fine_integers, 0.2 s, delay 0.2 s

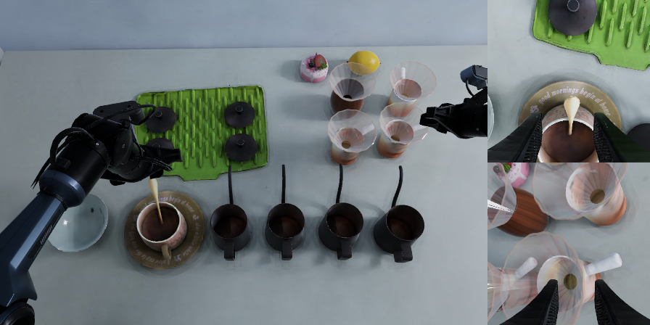R 467 -320 125, 46 44 -77, 8 -89 -46, 27. L 321 240 162, 23 5 -97, 23 -97 0, 40. Camera -1 6 862, 44 6 -90, 5 -100 -4
46680,-31970,12492,-25759,565,-6619,2699,32071,23954,16237,-30728,-3572,-3602,4038

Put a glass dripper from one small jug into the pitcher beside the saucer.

47067,-31427,10701,-25858,603,-6713,2794,32071,23952,16236,-30730,-3573,-3601,4034
